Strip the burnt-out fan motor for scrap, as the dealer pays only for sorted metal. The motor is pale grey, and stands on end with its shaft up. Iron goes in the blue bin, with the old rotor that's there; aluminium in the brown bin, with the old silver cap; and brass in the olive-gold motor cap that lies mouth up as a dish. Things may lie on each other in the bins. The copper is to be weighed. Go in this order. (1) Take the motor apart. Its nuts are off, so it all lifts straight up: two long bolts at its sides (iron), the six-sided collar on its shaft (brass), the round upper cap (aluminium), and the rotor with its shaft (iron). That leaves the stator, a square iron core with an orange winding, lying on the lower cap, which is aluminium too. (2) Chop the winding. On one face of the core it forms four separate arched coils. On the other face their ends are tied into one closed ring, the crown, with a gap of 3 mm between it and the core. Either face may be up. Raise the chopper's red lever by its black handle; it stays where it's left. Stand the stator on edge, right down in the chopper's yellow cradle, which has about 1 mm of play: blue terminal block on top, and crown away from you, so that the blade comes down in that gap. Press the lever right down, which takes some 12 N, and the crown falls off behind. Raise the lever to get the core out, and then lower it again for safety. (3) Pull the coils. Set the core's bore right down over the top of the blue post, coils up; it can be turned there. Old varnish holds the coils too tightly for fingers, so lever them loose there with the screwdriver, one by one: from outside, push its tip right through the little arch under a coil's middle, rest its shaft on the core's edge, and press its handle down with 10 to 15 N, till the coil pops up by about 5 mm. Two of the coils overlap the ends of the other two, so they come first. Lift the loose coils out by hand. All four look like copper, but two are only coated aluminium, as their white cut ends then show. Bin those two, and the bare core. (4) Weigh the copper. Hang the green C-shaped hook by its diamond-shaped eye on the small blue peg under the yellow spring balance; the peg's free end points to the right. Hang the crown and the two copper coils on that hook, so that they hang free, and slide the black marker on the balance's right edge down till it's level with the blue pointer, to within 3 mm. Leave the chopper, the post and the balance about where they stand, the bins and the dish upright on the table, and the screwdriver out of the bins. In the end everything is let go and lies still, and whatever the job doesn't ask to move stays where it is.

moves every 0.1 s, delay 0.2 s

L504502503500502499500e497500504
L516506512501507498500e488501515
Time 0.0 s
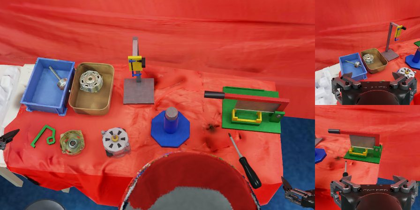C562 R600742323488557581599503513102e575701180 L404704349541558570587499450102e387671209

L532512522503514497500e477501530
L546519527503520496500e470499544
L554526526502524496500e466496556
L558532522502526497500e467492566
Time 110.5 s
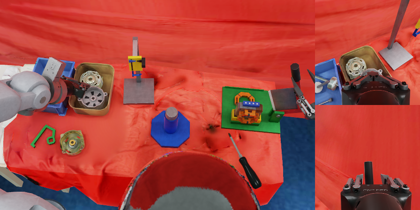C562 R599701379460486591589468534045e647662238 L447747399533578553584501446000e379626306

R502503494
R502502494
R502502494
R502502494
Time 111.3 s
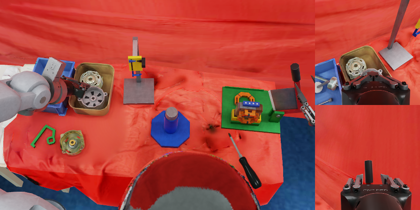C562 R600702376460486591589468534045e647657237 L447747399533578553584501446000e379626306

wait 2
L504498501500502499500e501500501
L515492504502506496500e502500503
L528485507505512493500e503500505
L539480505507518492500e504501507
L545476499508522491500e504502508
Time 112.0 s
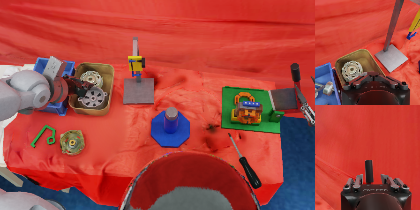C562 R600702375460486591589468534045e647657237 L455744399543574551578497438000e380626307

L547474490507526490500e505502509
L544477479506530491500e505502510
L536481470506531494500e506503510
L525486463505531496500e505502509
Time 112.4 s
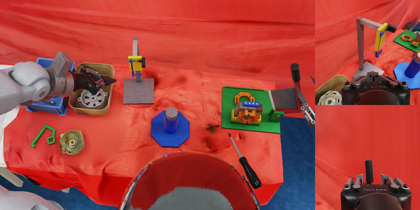C562 R600702375460486591589468534045e647657237 L475733393571561535547496412000e382627310

L516491460504529497500e505502508
L506497464503524499500e504503507
L501500471502519500500e503502505
L499500484501511500500e502501504
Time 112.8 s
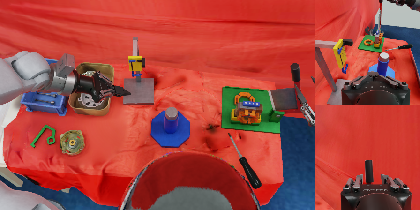C562 R600702375460486591589468534045e647657237 L483729376582557505506500400000e383628313

L498500496500504501500e501500502
hold
hold
hold
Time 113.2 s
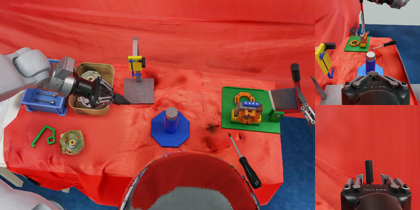C562 R600702375460486591589468534045e647657237 L483729372582557497496500400000e384628314

hold
R495510492498502501513
R489520485495505503513
R483527482493506504519
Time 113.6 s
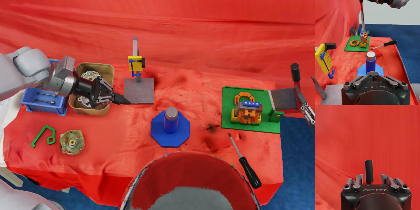C562 R601703375462486592589469532049e647657237 L483729372582557497496500400000e384628314

R482527484493506504513
R482527488493506504516
R483527490493507504511
R483527493493507504512
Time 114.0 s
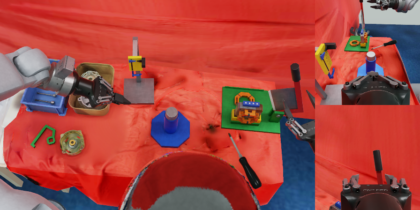C562 R595714369472494596594476525070e647658237 L483729372582557497496500400000e384628314

R482528495493507505508
R483528498493508505509
R483529501493508505506e489542491
R483529503493508505506e486546490
